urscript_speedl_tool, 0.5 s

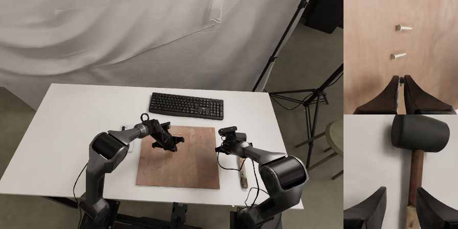R 316 877 392, 36 88 32, 93 -37 -1, 32. L 23 897 398, 47 88 -6, 88 -47 -3, 6. Camera 946, 1 83 56, 100 -1 0

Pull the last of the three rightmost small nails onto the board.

speedl(in_tool([0.004, 0.011, 0.007, -0.25, 0.05, -0.07]), a=5) # right
rq_move(173) # right
speedl(in_tool([0.001, 0.001, -0.001, -0.02, 0.01, -2.02]), a=5) # left
rq_move(255) # left
